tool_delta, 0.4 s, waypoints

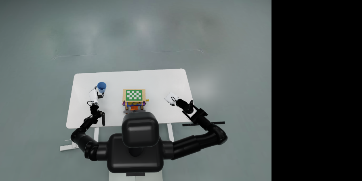R 276 1140 479, -14 98 -10, -59 0 81, 7, tips -44 127 181, -48 160 201, -49 123 148, -68 130 138, -88 137 128. L -325 1197 635, 54 37 76, -64 -40 65, 63, tips 35 98 189, 37 194 199, 43 125 148, 65 130 140, 85 134 133. Camera 1309, 0 88 47, 100 0 0

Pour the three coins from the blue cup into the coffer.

R499500500500500500498t500499500i500501500 L536500502489498483456t500500500i500500500
